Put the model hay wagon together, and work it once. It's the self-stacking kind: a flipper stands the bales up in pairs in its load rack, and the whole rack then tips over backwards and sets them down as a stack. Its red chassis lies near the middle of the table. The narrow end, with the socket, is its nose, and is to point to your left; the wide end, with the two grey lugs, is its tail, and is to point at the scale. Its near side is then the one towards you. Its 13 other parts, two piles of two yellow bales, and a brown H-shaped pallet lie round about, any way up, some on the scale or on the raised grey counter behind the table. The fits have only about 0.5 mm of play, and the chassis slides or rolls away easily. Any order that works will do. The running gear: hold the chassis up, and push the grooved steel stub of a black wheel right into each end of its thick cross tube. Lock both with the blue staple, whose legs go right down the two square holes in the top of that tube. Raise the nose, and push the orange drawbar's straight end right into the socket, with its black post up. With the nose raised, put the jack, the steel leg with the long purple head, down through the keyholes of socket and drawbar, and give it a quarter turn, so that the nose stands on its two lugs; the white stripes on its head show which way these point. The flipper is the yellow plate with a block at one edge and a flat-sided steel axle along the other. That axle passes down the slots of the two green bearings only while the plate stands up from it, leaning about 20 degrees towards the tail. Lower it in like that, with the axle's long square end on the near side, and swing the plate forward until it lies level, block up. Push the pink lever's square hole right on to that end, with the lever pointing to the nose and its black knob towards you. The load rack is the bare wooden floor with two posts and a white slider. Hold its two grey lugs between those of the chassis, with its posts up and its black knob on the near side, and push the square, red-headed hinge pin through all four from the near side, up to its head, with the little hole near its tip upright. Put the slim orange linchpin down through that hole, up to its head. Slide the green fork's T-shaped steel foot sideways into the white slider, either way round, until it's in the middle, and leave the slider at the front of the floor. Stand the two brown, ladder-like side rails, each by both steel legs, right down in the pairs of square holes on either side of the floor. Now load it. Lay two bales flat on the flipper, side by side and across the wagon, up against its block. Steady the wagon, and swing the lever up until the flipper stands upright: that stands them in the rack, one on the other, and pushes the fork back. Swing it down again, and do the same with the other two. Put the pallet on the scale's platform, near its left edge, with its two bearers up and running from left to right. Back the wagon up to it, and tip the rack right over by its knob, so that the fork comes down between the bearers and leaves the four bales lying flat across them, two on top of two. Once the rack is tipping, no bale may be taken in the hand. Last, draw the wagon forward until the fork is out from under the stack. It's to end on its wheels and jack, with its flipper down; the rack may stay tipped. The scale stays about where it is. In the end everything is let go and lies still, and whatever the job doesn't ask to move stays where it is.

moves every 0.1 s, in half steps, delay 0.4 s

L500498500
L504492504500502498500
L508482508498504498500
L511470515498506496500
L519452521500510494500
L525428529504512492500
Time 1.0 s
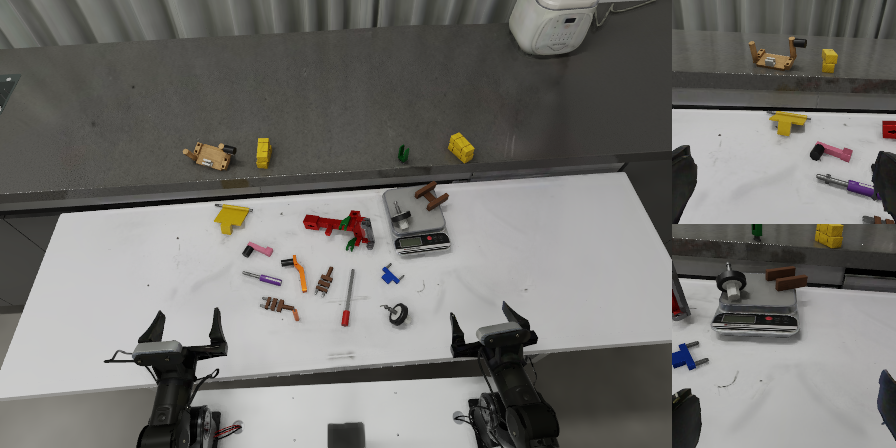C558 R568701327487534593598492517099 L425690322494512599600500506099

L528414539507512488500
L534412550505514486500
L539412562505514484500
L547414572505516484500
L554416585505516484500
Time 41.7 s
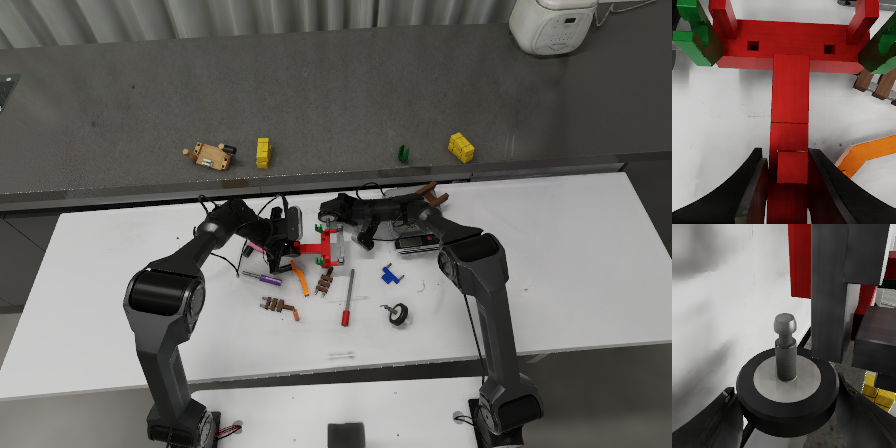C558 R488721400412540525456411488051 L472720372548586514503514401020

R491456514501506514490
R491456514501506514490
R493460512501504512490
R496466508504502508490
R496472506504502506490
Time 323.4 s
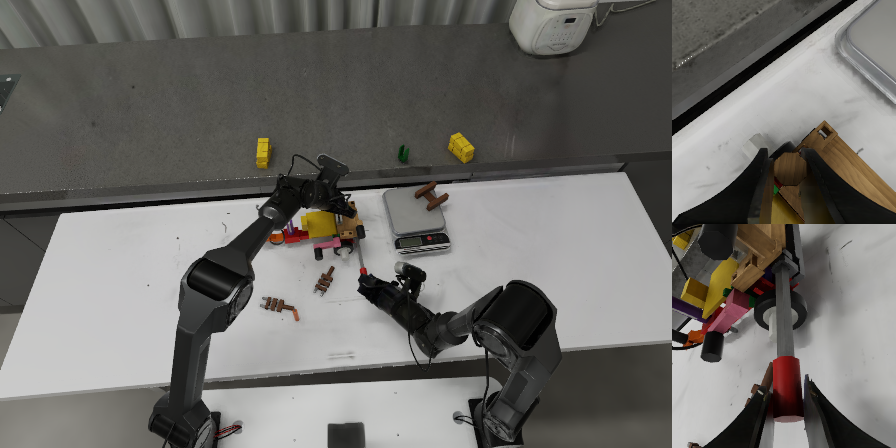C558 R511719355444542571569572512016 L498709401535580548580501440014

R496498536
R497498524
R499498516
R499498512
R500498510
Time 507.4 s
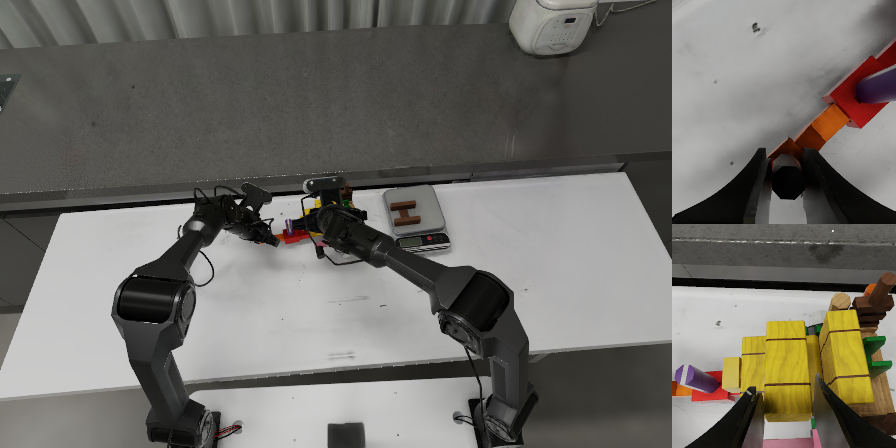C558 R489698383480576562597507522027 L450717381520593532585500447016

R503492522515492489500
R503492520514494491500
R503492516512494491500
R503492512508496492500
R504494508506498494500
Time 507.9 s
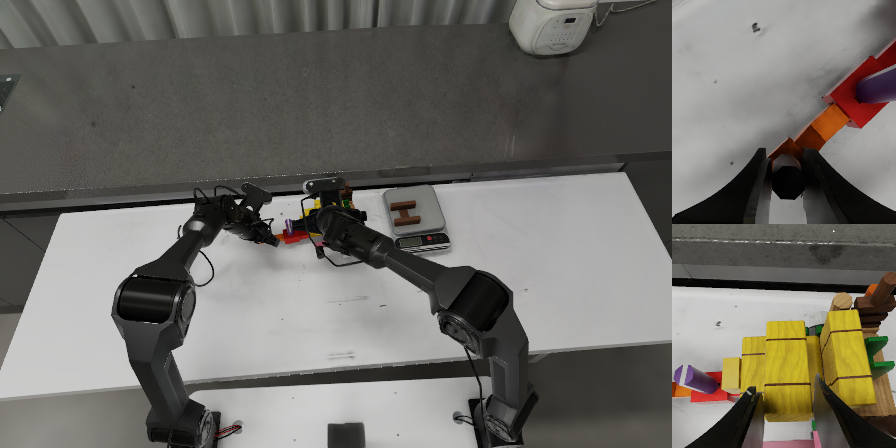C558 R488698384481575564597506523027 L450717381520593532585500447016

R502496504
R502496504
hold
hold
hold
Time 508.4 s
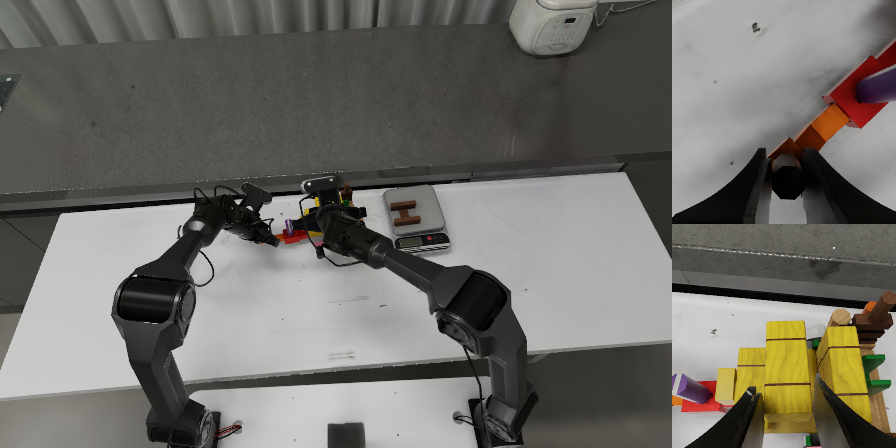C558 R489697386482572567597501526027 L450717381520593532585500447016

R502502496
R504504492500502502500
R504512492
R504520494
R500520496
R498522496
R498524496
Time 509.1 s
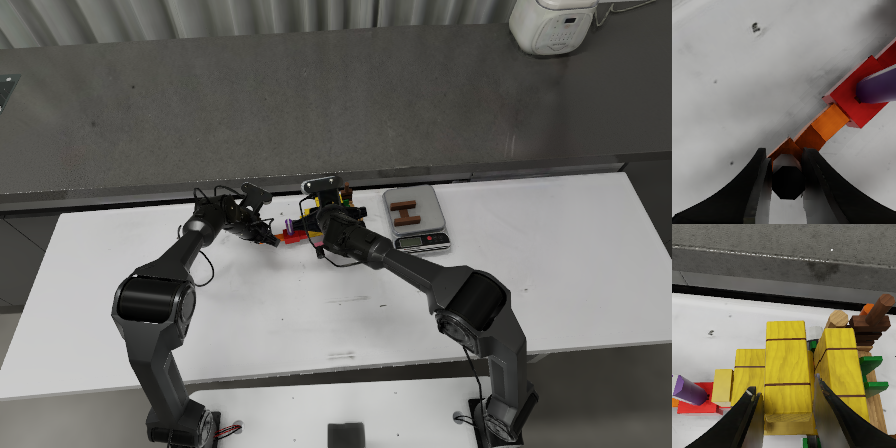C558 R489698385482572567597500525027 L450717381520593532585500447016

R500526496
R500526498
R500526498
R500524496
R500524496
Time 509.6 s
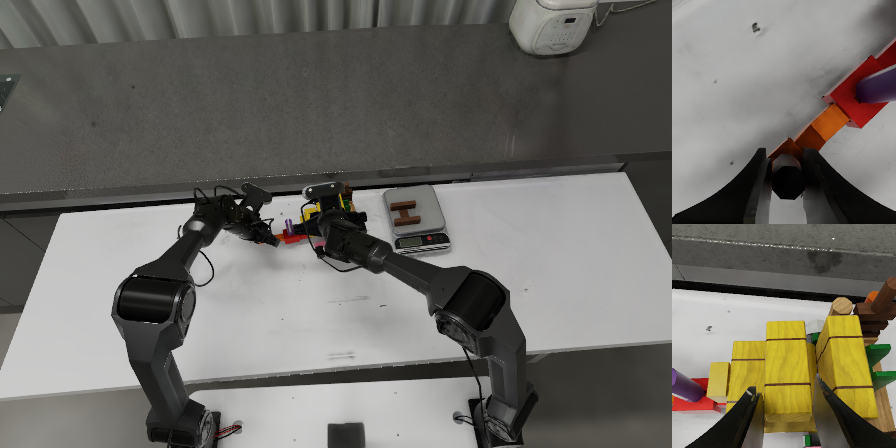C558 R489702385482571568597501525027 L450717381520593532585500447016

R500520496
R500514496
R502510496
R502508494
R502508494
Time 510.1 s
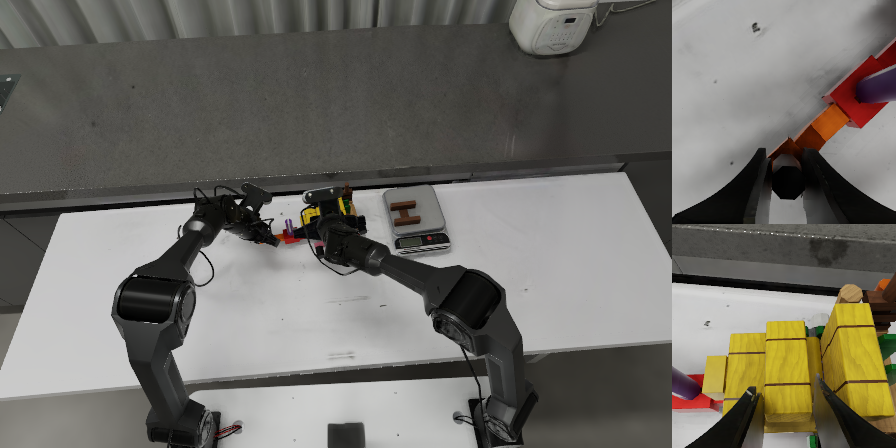C558 R488705385481571568597501525027 L450717381520593532585500447016

R502508494
R502506496
R502504498
hold
hold
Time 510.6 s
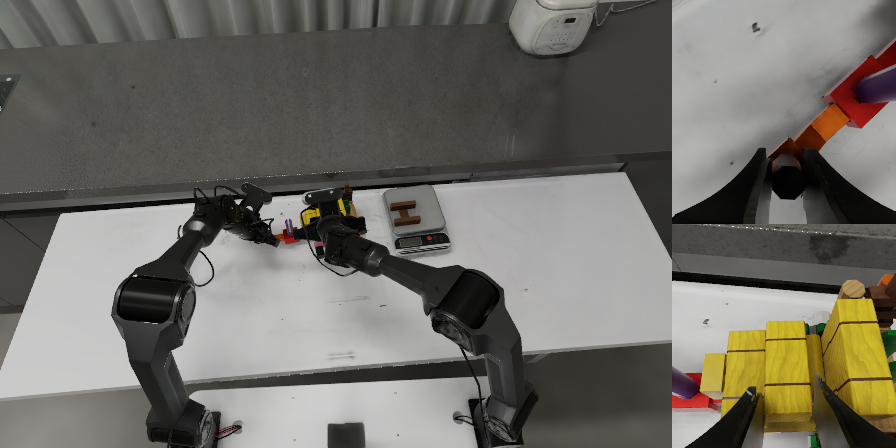C558 R488706385482571568597501525027 L450717381520593532585500447016

hold
hold
R502498500500500500514
R502498500500500500506
R502500500
R500500500
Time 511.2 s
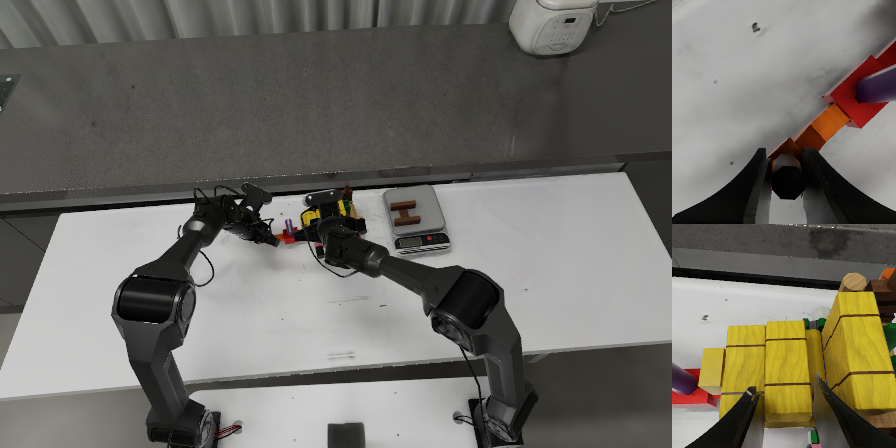C558 R489707384482572567597501525027 L450717381520593532585500447016

R500498500
hold
hold
hold
hold
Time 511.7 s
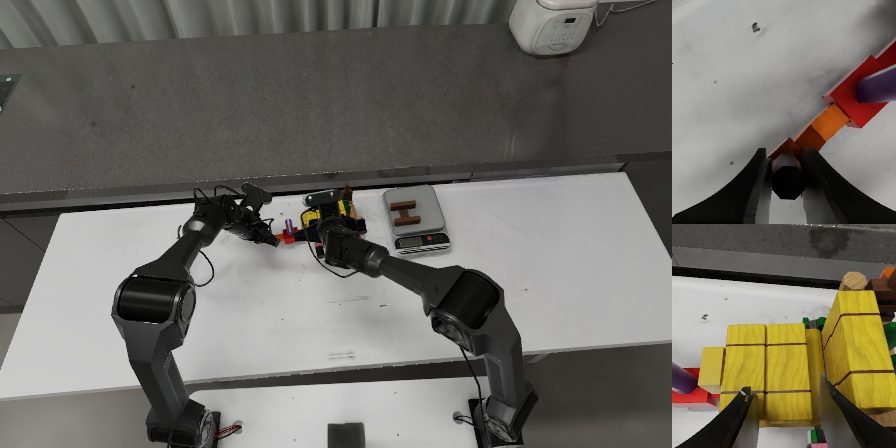C558 R489707384482572567597501525033 L450717381520593532585500447016

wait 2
R498484490
R497470482
R498464468
R500468458496502496500
R509494446492504492500
R515522439489506485500
R516528455491506488500
R512532459491508488506
R508528458491508488506
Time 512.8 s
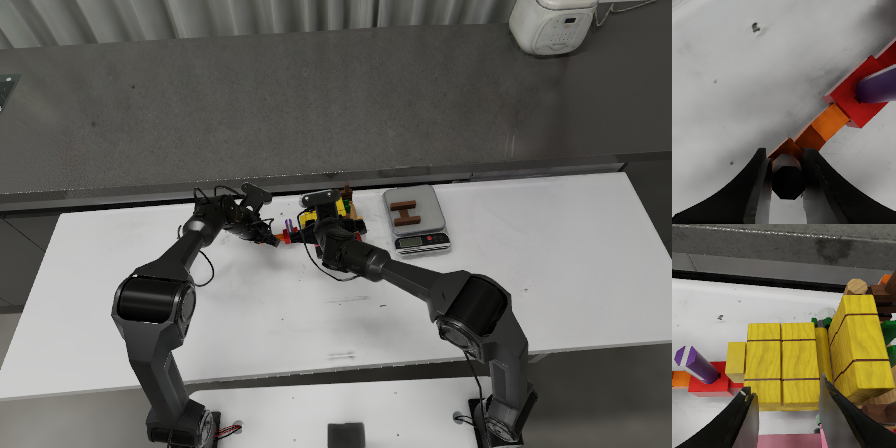C558 R487701378481572567597501526033 L450717381520593532585500447016

R510528460491508488500
R508530464491506488500
R509530470493506488500
R511528479492506490500
R511532486494504490500
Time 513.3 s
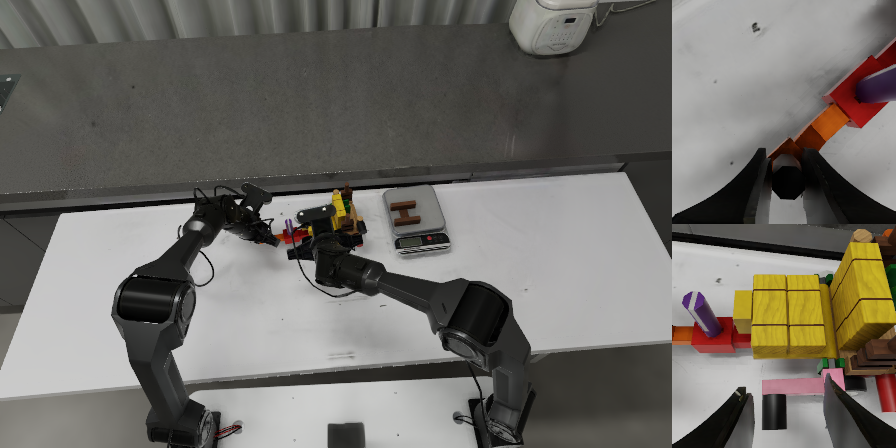C558 R487704369487576564597495525038 L450717381520593532585500447016

R508534490496504490500
R506536492496504492500
R504538494496504492500
R506536496498502492500
R506528498498502492500
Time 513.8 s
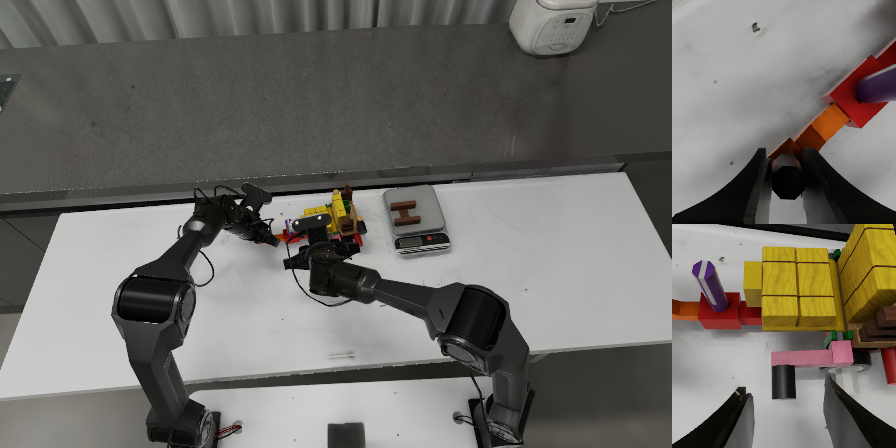C558 R486706365489578562597494525038 L450717381520593532585500447016

R508522500500502492500
R506518500500502494500
R508516500500502494500
R508516500498502494500
R508516500498502494500
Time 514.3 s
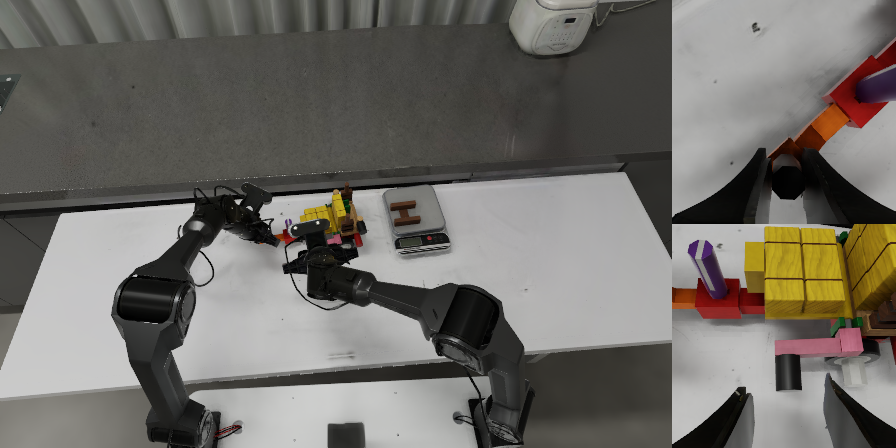C558 R486709364491579561597493524038 L450717381520593532585500447016

R508514500498502494500
R508508500
R506504500
R504500500
hold
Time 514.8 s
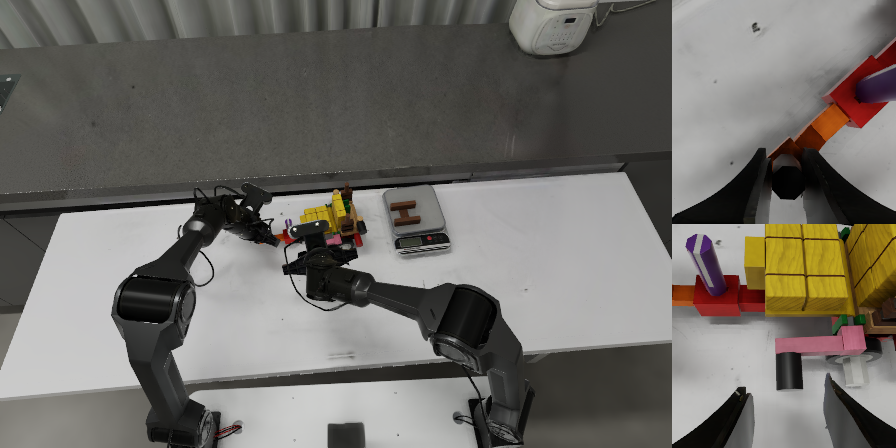C558 R486711364492579561597492524038 L450717381520593532585500447016

hold
hold
hold
hold
R500514508
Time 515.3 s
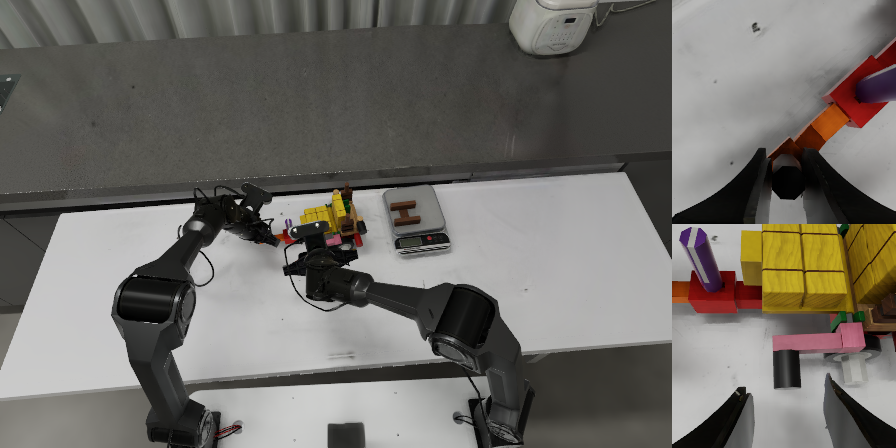C558 R486711364493579561597491523038 L450717381520593532585500447016

R501524514
R499528514500500500500
R501526516
R501524516
R501520516
R501516514
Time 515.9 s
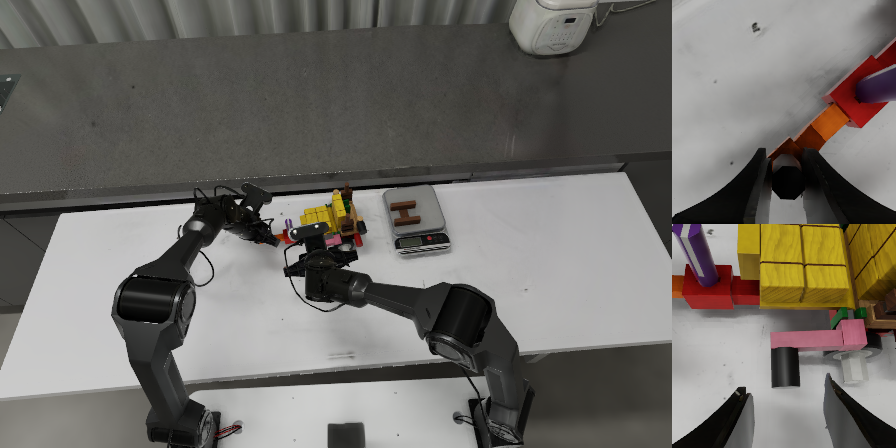C558 R487714365494579561597489524038 L450717381520593532585500447016

R501514512
R501514512
R499514514
R501510512
R502504508
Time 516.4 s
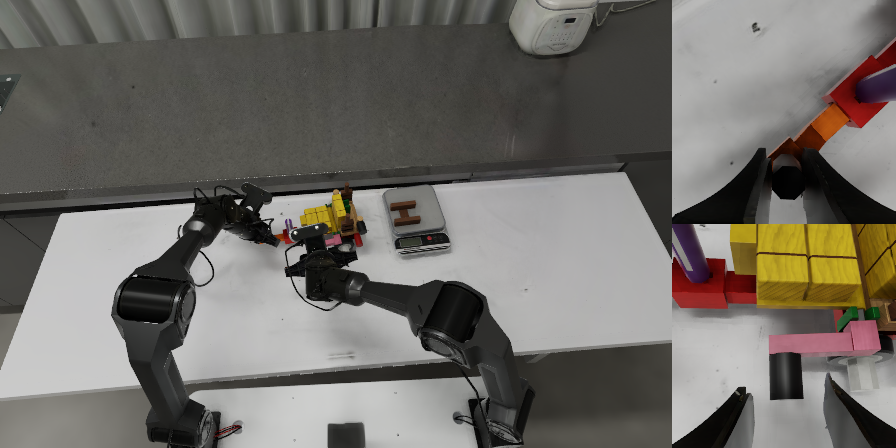C558 R487718367494579561597489524038 L450717381520593532585500447016

R500498506
R500498506
R500498506500502504461
R500498506500502504461
R500498504500502502477
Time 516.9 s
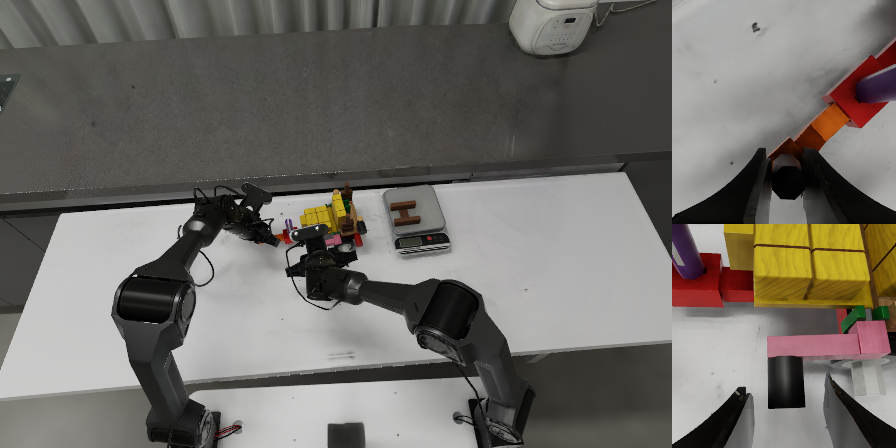C558 R487720368495579561596488524038 L450717381520593532585500447016

R500498504500502502482
R502498504500500500482
R502498504500500500482
hold
hold
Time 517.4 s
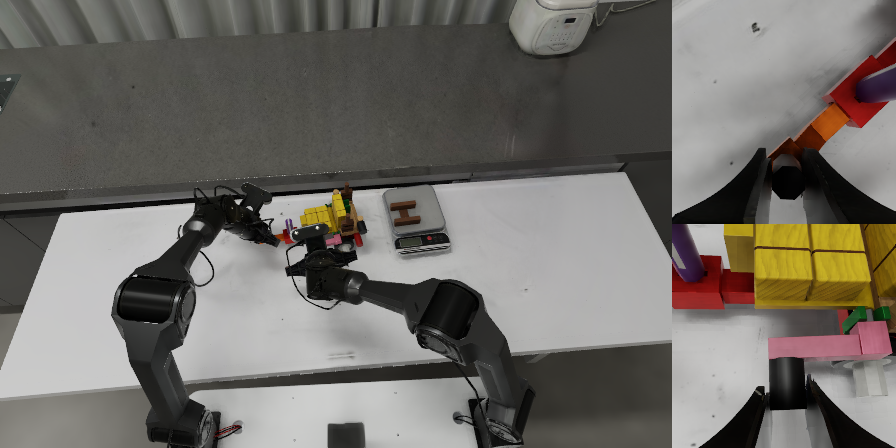C558 R486720368494579560597490523018 L450717381520593532585500447016

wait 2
R500486500
R500476498
R504466500
R506456500
R512454501
R516456503
R518462503
R518466505
R520470505
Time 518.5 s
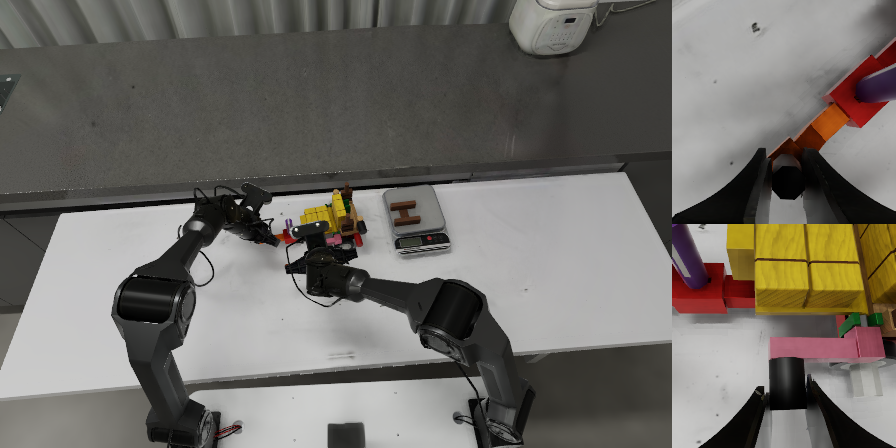C558 R486717368493580560597491524018 L450717381520593532585500447016

R522474505
R524476505
R524478505
R526480505
R526482505
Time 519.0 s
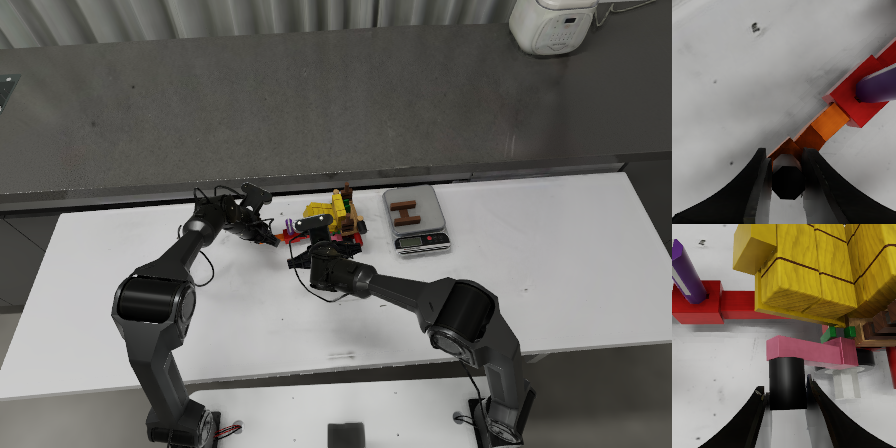C558 R488712368493580560597491524018 L450717381520593532585500447016

R522488505
R522490505
R524492505
R522492505
R522494505
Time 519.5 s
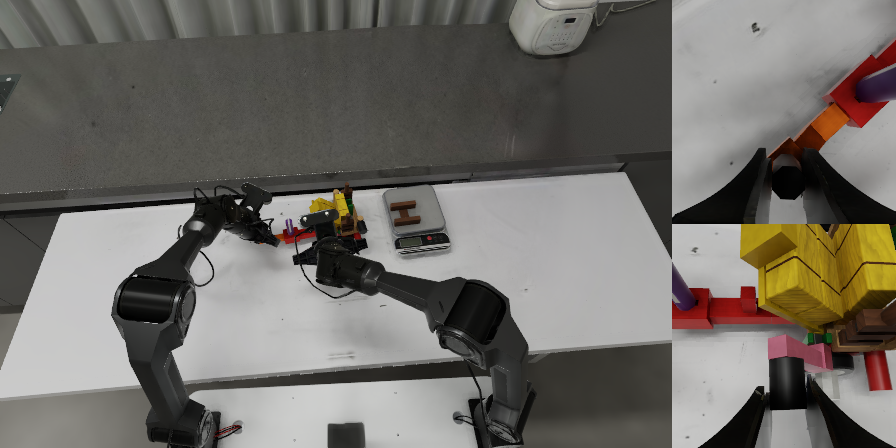C558 R492709369493580560597491524018 L450717381520593532585500447016

R522496505
R520498503
R512500503
R506502500
hold
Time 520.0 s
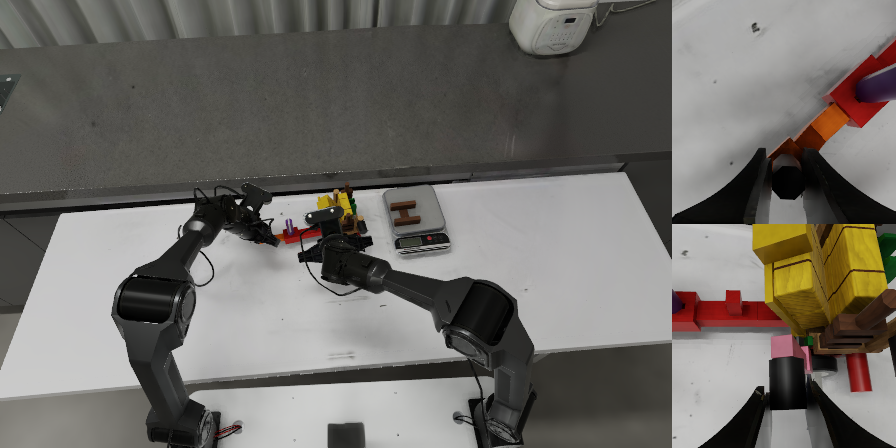C558 R495707370494580560597490524018 L450717381520593532585500447016

hold
hold
hold
R506500500
R510500500500498498490
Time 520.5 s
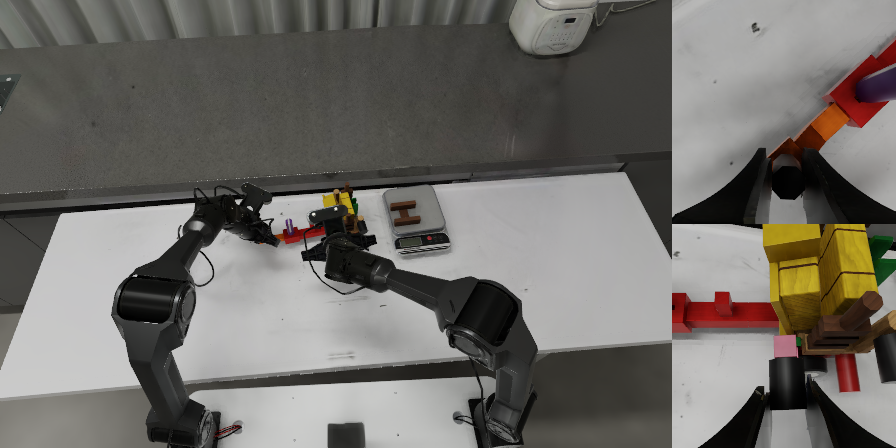C558 R496707370494580560597490523018 L450717381520593532585500447016

R512500503
R512502503
R510502500
R510502500
R504502500
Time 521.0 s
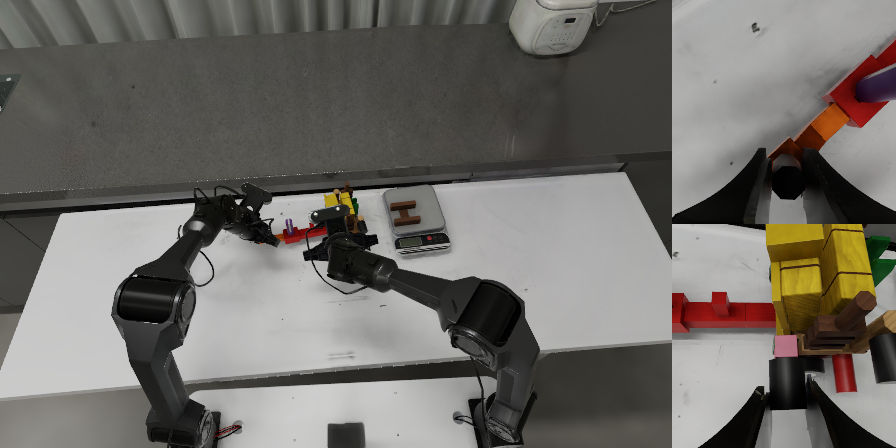C558 R498707371494580560597490524018 L450717381520593532585500447016

hold
R496500498
hold
hold
hold
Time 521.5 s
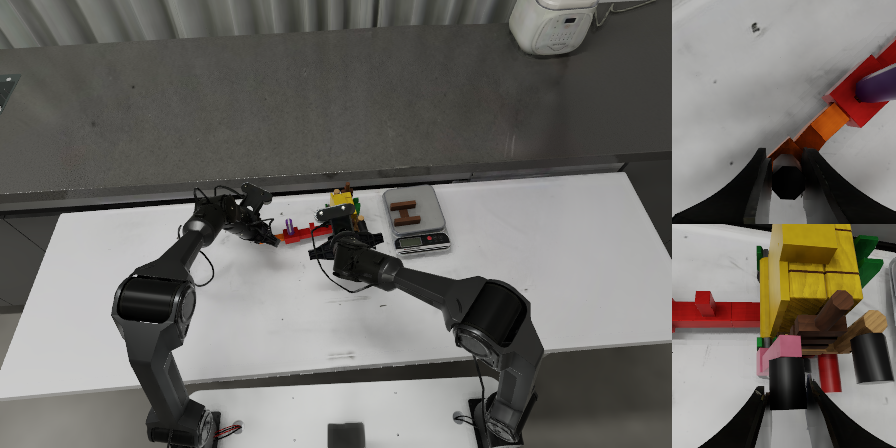C558 R500707371494580560597489523018 L450717381520593532585500447016

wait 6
R484502495
R470502493
R458506490
R454510490
R456518490
R460524490
R464530492
R470534495
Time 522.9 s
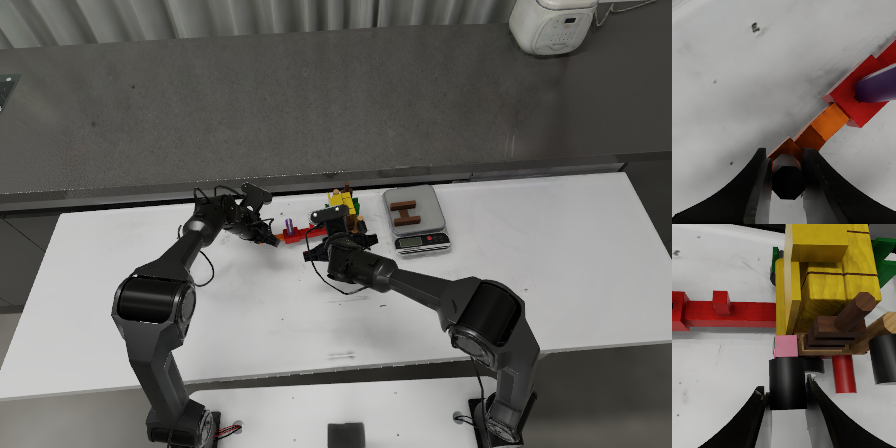C558 R495707370493579560596489525018 L450717381520593532585500447016

R484524497
R490522500
R494520500
R494522500
R496518500
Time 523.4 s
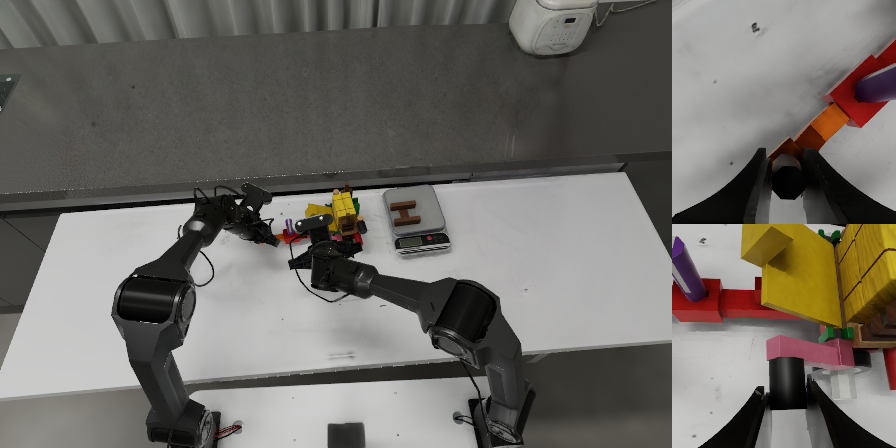C558 R488713368493580560596489526018 L450717381520593532585500447016

R498516500
R500516500
R502516500
R502518500
R502514500
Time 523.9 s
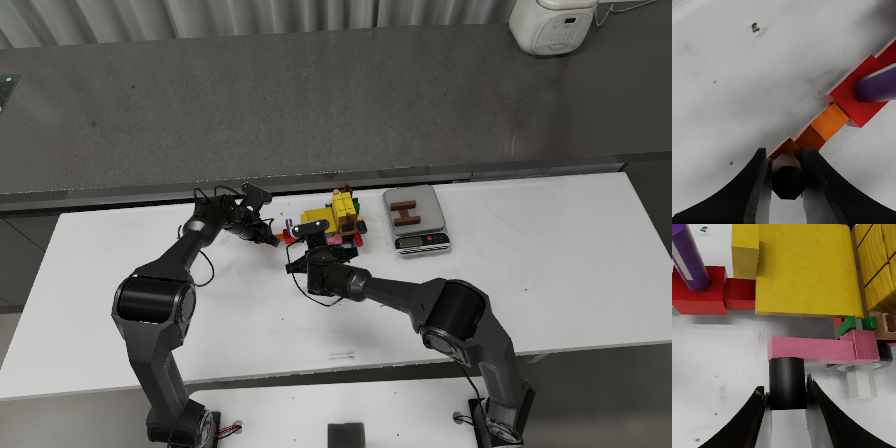C558 R487717368493580560596490525018 L450717381520593532585500447016

R502508500500502498514
R502504500500502498513
R502502500500502498510
hold
hold
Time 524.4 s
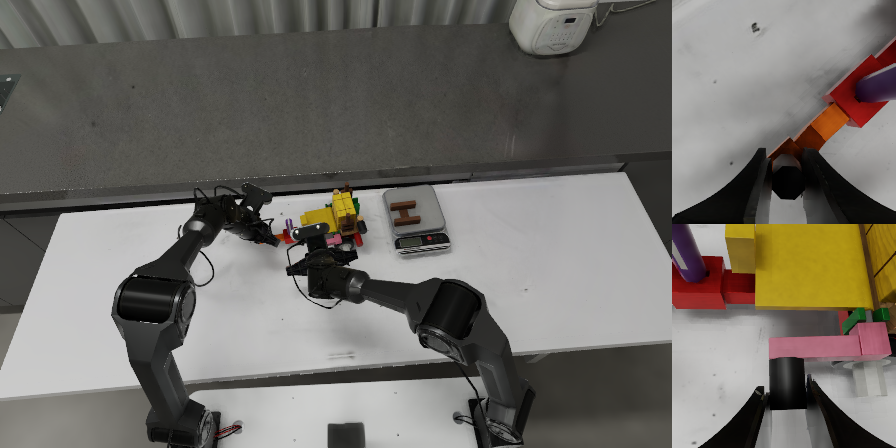C558 R487720368493580560596490524020 L450717381520593532585500447016

hold
hold
hold
hold
hold
